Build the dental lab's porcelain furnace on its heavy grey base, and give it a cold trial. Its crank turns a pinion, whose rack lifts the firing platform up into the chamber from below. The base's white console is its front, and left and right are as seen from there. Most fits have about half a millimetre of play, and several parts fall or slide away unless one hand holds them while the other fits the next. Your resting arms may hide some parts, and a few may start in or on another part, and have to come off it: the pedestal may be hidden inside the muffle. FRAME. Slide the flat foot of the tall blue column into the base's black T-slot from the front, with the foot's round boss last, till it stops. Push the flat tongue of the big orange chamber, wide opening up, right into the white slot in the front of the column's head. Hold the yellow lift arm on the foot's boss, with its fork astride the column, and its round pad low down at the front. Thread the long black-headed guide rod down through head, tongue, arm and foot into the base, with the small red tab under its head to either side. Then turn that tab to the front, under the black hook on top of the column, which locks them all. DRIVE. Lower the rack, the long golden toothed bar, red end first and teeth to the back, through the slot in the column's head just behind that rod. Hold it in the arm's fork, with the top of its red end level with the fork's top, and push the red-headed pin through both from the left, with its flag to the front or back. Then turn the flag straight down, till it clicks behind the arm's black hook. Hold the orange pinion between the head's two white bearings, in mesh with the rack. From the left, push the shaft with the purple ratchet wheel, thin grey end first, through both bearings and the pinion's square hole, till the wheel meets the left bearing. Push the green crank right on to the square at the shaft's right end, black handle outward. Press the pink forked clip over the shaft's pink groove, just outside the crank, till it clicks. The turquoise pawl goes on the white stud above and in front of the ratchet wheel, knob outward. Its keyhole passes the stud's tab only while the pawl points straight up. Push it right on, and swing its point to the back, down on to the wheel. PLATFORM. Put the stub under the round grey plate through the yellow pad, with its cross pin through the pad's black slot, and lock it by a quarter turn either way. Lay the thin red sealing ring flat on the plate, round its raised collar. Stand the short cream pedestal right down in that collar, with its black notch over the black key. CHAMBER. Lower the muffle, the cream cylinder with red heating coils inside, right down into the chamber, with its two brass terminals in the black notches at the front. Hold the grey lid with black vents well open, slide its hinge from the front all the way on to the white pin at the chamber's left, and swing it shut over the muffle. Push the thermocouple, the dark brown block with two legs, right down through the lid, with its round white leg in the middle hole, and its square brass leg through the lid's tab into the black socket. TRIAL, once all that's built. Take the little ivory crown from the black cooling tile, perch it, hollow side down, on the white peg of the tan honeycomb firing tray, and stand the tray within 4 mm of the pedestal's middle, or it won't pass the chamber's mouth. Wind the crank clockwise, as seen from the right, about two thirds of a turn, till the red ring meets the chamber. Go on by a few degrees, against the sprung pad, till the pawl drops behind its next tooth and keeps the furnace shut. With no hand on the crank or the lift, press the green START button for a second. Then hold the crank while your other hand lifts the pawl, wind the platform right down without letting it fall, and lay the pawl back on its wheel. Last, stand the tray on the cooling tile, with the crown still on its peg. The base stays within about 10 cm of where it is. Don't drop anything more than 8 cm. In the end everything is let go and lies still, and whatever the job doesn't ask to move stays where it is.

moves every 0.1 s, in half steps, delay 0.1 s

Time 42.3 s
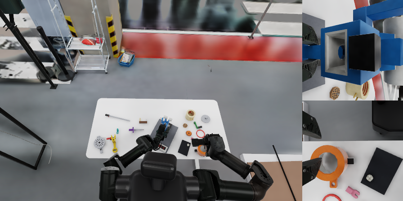C556 R612820349511599498501502600042e642735279 L542833409540550577589500454024e447788309

hold
Le495496507
Le493496507
hold
hold
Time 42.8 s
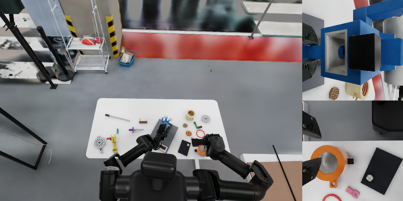C556 R612820349511599498501502600042e642735279 L542833409540550577589500454024e447787310

hold
L498504502500500500514
L500506502500500500507
L500510502500500500505
L502518502
L502518500
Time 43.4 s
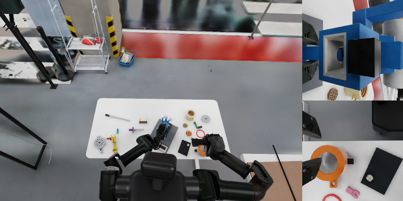C556 R612820349511599498501502600042e642735279 L542834410540549578589499455030e448787311

L504516499e499492516
L504516501e498490519
L498516500
L499512504
L504510507
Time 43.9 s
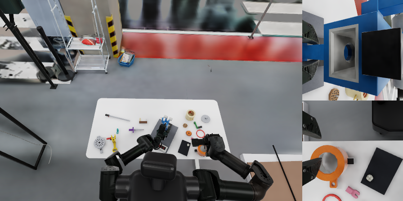C556 R612820349511599498501502600042e642735279 L543836411540549578589499454030e448786313

L505506505
L505504505
L506504509e504488522
L504504507e500486522
L502504508
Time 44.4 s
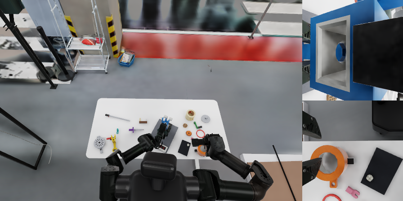C556 R612820349511599498501502600042e642735279 L545836413540549577589499454030e450785315

L502508510
L504506507
L505504507
L504506509
L504504507
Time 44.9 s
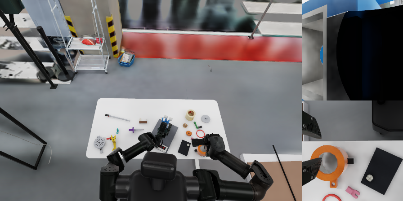C556 R612820349511599498501502600042e642735279 L545837416540549577589500454030e451783317

L504504507e504486520
L504504509e504484522
L502504508
L502506508
L505508507
